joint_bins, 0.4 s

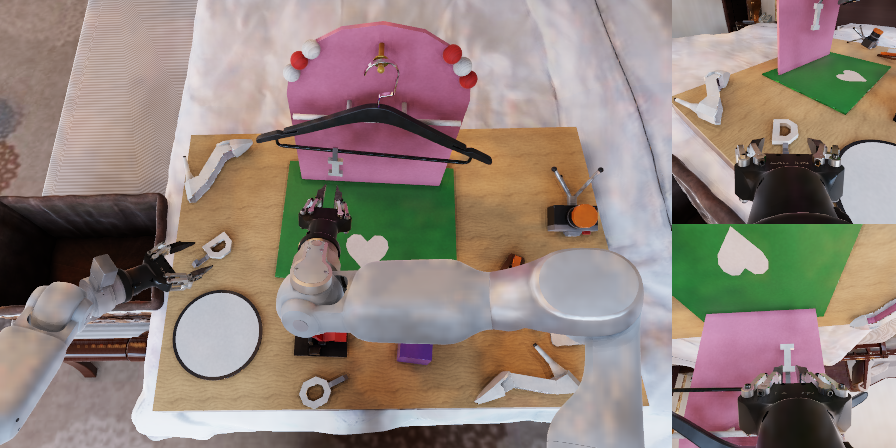R joints 30 86 -79 96 -62 -19 -80, 593 116 277, 88 4 -47, -3 100 4, 22. L joints 70 -17 -15 -82 -52 -3 38, 484 397 103, 62 -56 -55, -67 -75 0, 72. Camera 167 26 1077, 40 8 -91, 14 -99 -2

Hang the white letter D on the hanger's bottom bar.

128 128 128 128 128 128 128 55 114 118 135 133 137 133 129 181
